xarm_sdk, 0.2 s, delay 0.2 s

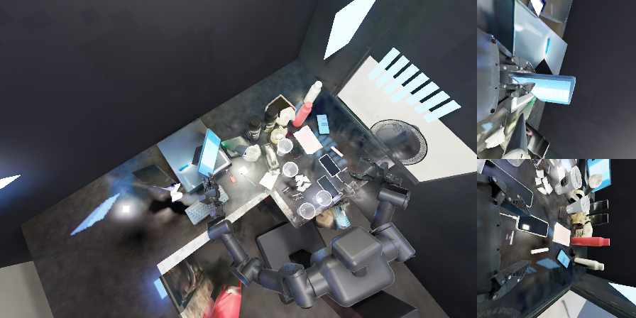R 380 -436 110, 76 30 -58, 37 -93 1, 108. L 639 443 139, 97 -7 -22, 1 -93 36, 27. Camera 349 353 1325, 26 -10 -96, -37 -93 0
right.set_servo_cartesian([380.1, -435.7, 110.4, 179.4, -54.8, 22.4])
right.set_gripper_position(850)
left.set_servo_cartesian([639.5, 442.7, 139.0, 122.1, -65.1, 56.1])
left.set_gripper_position(212)

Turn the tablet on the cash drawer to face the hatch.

left.set_servo_cartesian([667.5, 406.7, 135.9, 122.2, -65.2, 55.5])
left.set_gripper_position(66)
